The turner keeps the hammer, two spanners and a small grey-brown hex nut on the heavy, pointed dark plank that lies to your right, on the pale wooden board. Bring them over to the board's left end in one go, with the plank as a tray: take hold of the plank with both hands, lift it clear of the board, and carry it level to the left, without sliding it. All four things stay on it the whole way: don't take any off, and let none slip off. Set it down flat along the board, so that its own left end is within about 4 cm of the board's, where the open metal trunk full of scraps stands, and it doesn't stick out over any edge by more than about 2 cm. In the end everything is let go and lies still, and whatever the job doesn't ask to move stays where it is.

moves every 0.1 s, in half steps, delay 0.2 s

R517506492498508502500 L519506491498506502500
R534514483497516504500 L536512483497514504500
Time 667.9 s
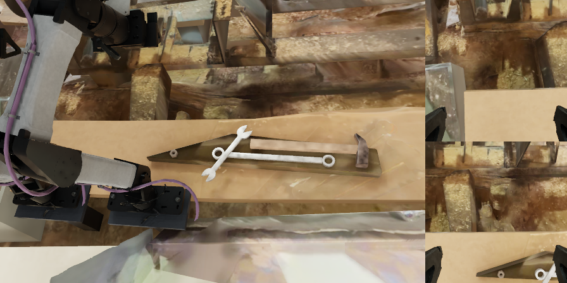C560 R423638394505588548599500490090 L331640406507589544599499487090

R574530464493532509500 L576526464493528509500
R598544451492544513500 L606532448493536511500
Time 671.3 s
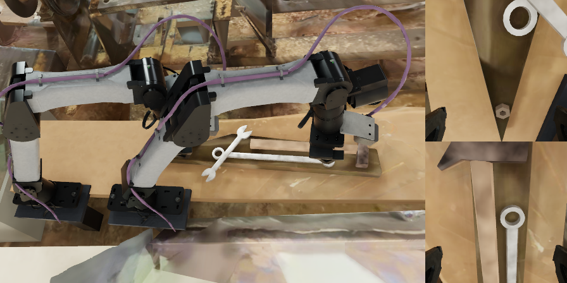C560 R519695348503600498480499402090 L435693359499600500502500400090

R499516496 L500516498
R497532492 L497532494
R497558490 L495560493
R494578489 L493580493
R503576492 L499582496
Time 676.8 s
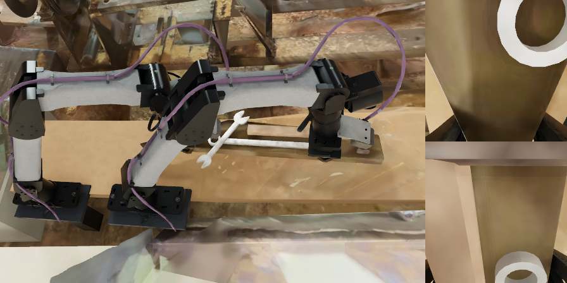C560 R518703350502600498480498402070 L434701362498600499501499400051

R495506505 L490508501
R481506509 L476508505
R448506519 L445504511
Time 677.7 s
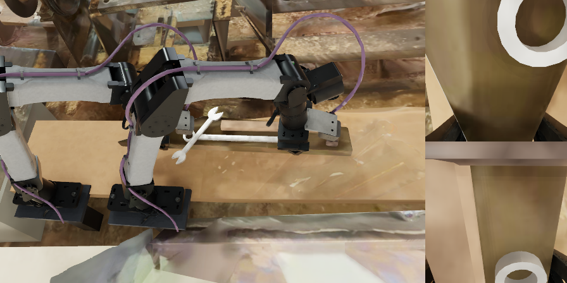C560 R499702357503600498482499402070 L415700367499600500503500400051

R367516519 L365506520496500503490
R365518518 L365506518
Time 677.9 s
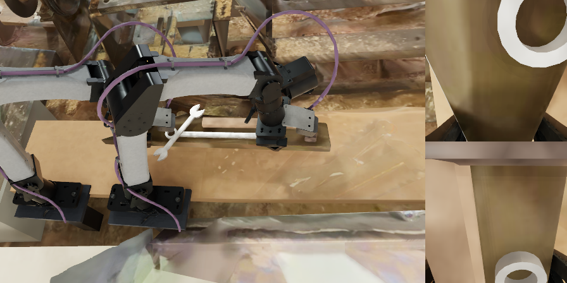C560 R488700360504600499482499402070 L404699369499600500503500400051

R365520516494502503490 L365506516
R365522514494502503490 L365506516494502503490
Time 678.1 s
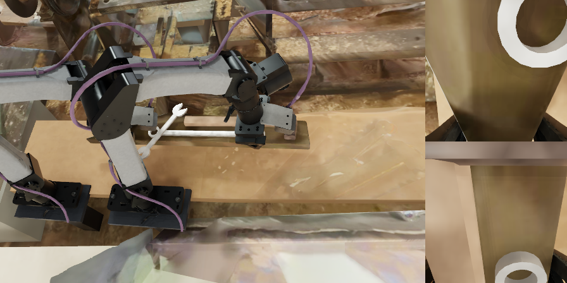C560 R476699362505600499482500402070 L392699371499600500504500400051

R364526510493502505490 L363506514492502503490
R364530506491504505490 L364508510492504503490
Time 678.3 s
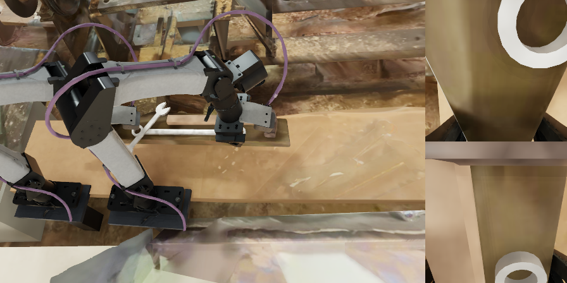C560 R465698364506600500483501401070 L381698373500600501504501400051

R365532502489502506490 L364510506490504503490
R373538499487502506490 L371514501488504504490
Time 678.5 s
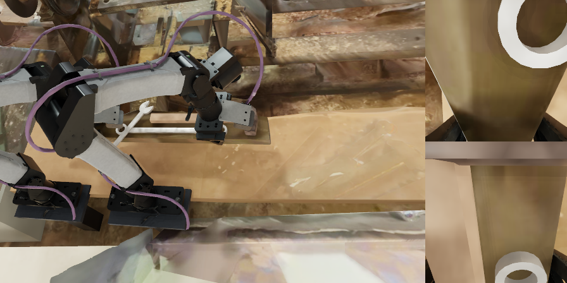C560 R454697367506600501483502402070 L370698375500600502504502400051

R380542494487504506490 L379520500486504502490
R398548489484504504490 L399528495486504502490
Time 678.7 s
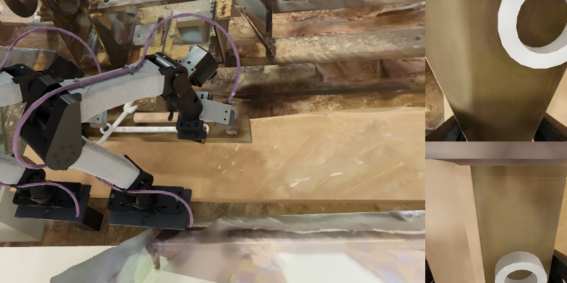C560 R443697369506600502483503401070 L358698377500600503505503400051

R412554487484504504490 L412534493486504500490
R442556485484502502490 L440538490486504500490
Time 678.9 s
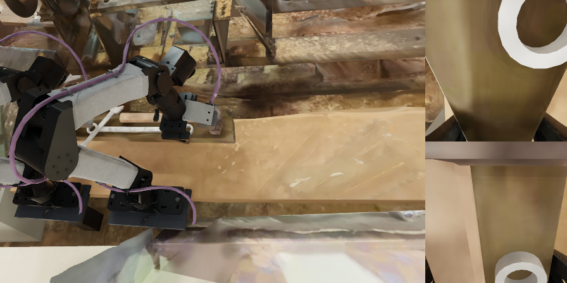C560 R433698370505600502483503402070 L348698379499600503504503400051

R460558487486502502490 L461542491488504498490
R482560488488502500490 L485544492490504497490
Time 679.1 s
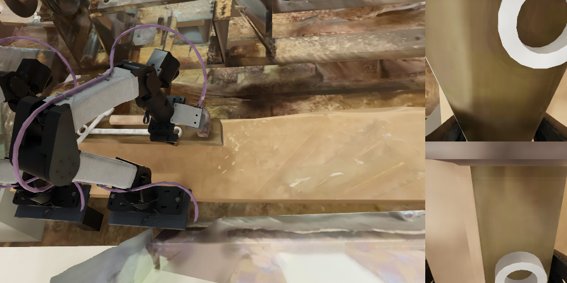C560 R425700370504600501483501401070 L341700379498600502504502400051

R494562487488502500490 L497546492490504497490
R502560486488500500490 L503546490490502497490
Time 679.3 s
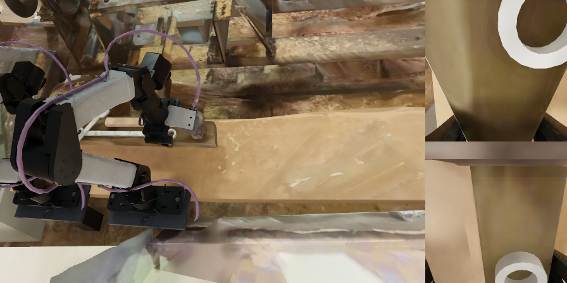C560 R422702370504600500483501402070 L338702379498600501504502400051

R502560486486500500490 L502544486488500498490
R502558486486500500490 L502540484488500498490
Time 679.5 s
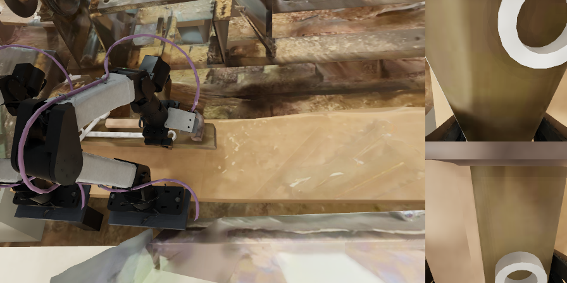C560 R422704370505600501482502402070 L337704380498600502504502400051

R502556484484500500490 L502536482486500498490
R502552484484500500490 L502532482488500498490
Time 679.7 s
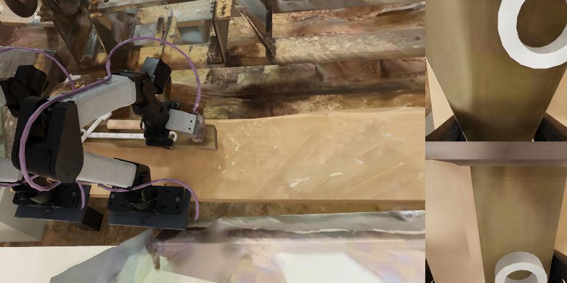C560 R422706370505600502482502402070 L337706380499600503503503400051

R502550484486500500490 L502530482488500498490
R501548480486500500490 L501528480488500498490
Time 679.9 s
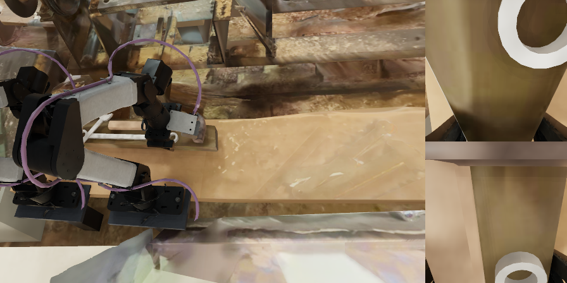C560 R422708371505600502482502402070 L337707380499600503504503400051

R501548478484500500490 L501528480486500498490
R501544476482500500490 L501524478484502498490
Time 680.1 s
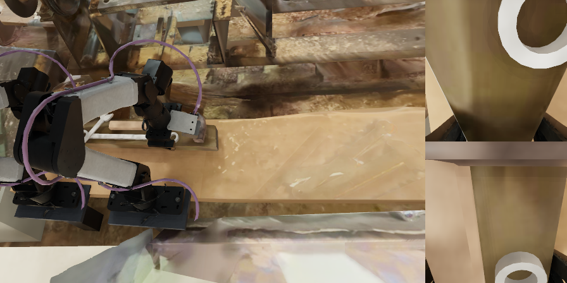C560 R422709371505600502482503402070 L337708380499600503504503400051

R501542478482500500490 L501522478484502498490
R501540476484500500490 L501520478486502498490
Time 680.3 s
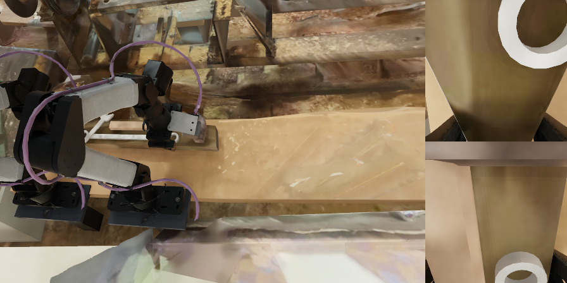C560 R422709371505600502482503402070 L337709380499600503504503400051

R501538476484500500490 L501518478486500498490
R501538476484500500490 L501518476486500498490
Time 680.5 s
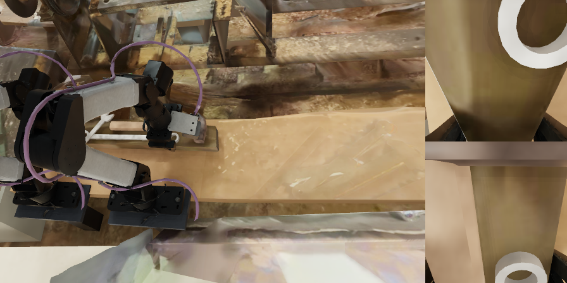C560 R422709371505600502482503402070 L337709380499600503504503400051

R499538476484500500490 L501516478486500498490
R499534478484498500490 L499514478488500500490
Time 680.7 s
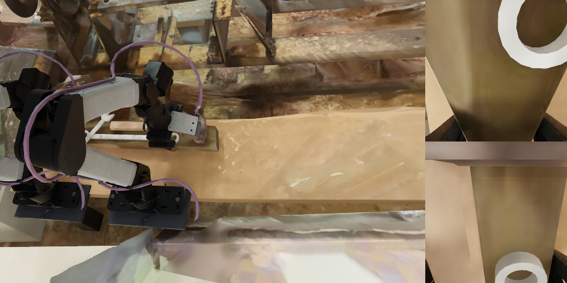C560 R422710371505600502482503402070 L338709381499600503503503400051

R501524480486498500490 L501510480490500499490
R502518482490498499490 L501508480492500499490
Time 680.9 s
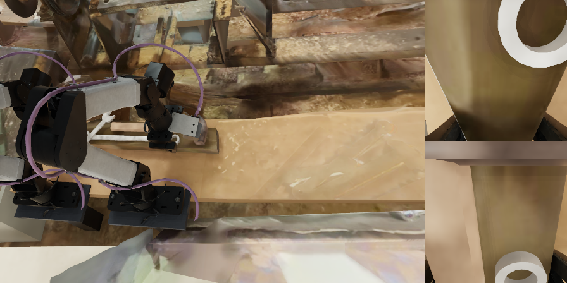C560 R422712371504600500481501402070 L337710381499600502503502400051

R502516482490498499490 L501508480492500499490
R502518482490498499520 L501508480492500499539
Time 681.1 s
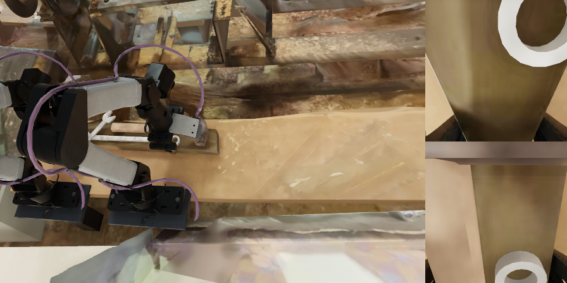C560 R422712371504600500481501402070 L337710381499600501503501400051

R502518482490498499520 L501508480492500499539
R500518482490498499518 L501508480492500499533
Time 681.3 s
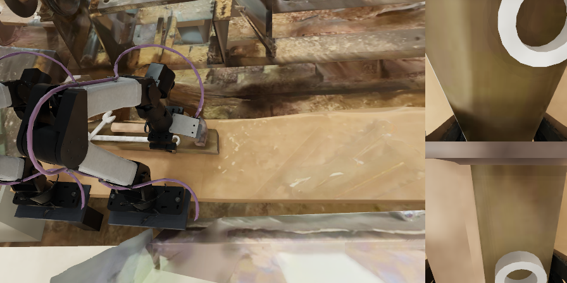C560 R422712371504600500481501402071 L337710381499600501503501400054

R495514476488498502500 L502504488
R491510477488500504500 L503500496
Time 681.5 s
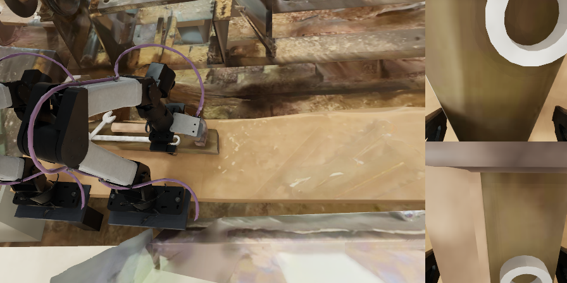C560 R423713371506600500482501402089 L337711379499600499503499400088

R491508479490500503500
R492506483493500505500
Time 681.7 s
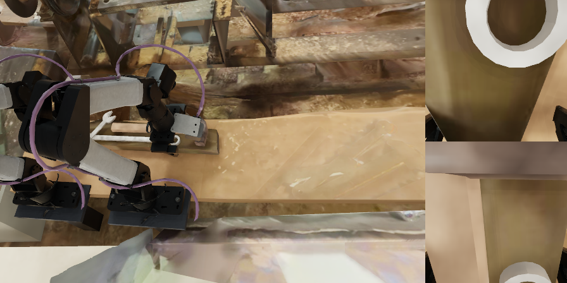C560 R423713371506600499482500402089 L337711378499600498503498400089

R494486487494500503500 L503482504
R495466495 L503464506
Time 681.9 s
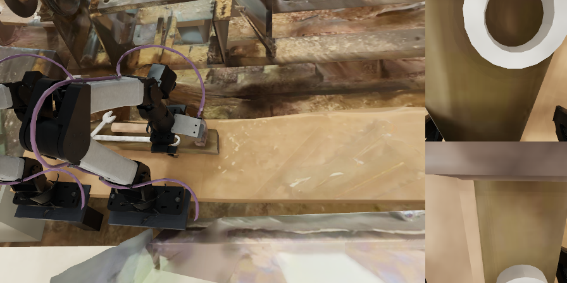C560 R423714371506600498482499402089 L337711378499600497503497400089

R496428499 L501426510
R499396510 L502396516
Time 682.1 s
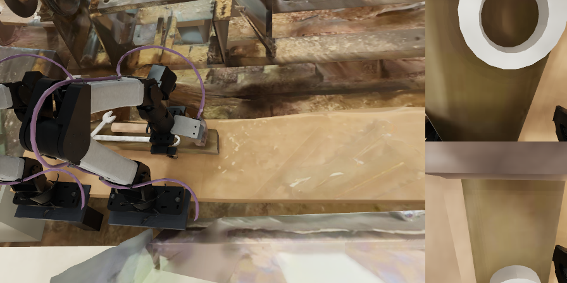C560 R422714370506600497482498402089 L337711377499600497503497400089

R501382508 L502382512
R497384496 L499386496
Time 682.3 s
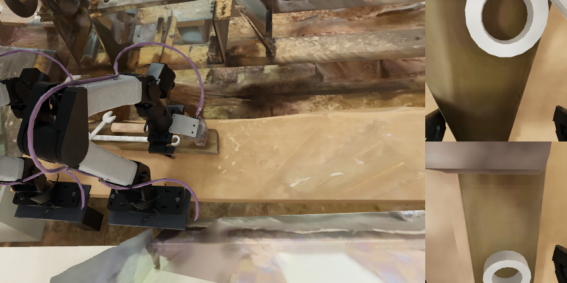C560 R422709369505600495482496402089 L337706378499600497503497400089

R492412485494502503500 L498414484494498501500
R491434481493502505500 L498436482492500501500
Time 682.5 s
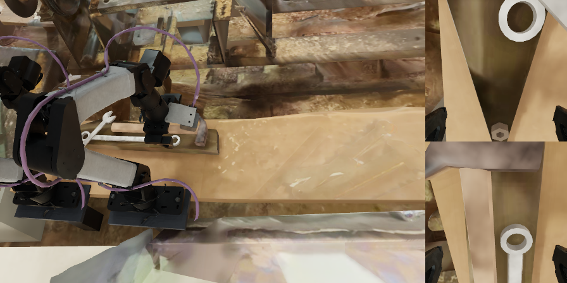C560 R423700372506600499482500402089 L338697381500600500503500400089

R492460485494502503500 L498462484
R495476491 L499476492
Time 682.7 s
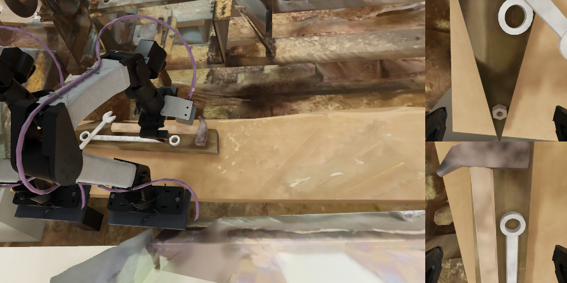C560 R423693371506600498482499402089 L338690380500600499503499400089

R496482499 L500484498
R499484504 L501486504
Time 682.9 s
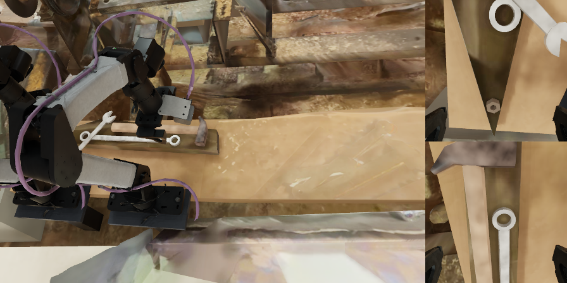C560 R422691370505600495482496402089 L338688379499600496503496400089

R501484508 L501486510506500499500
R501484510506500499500 L502486512508500499500
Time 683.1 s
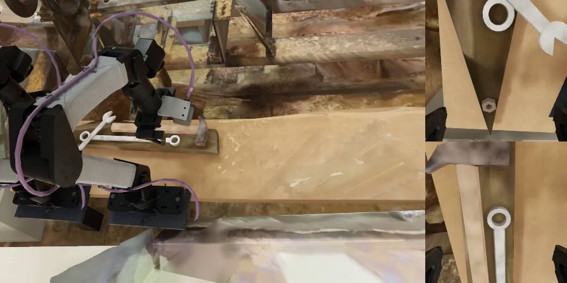C560 R422691369505600493483494402089 L337688378499600494503494400089

R501486510 L501488510508500499500
R501490508 L501492506
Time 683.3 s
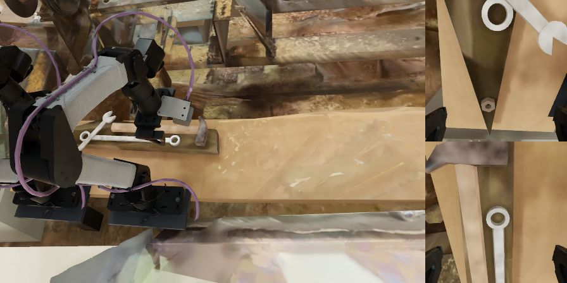C560 R422691369505600493483494402089 L338688378499600495503495400089

R499496504 L501496504
hold
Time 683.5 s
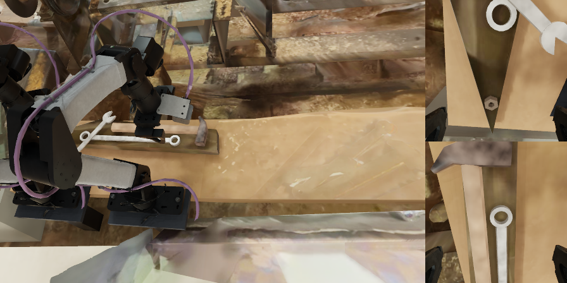C560 R422690369505600495482496402089 L338687378499600496503496400089

hold
hold
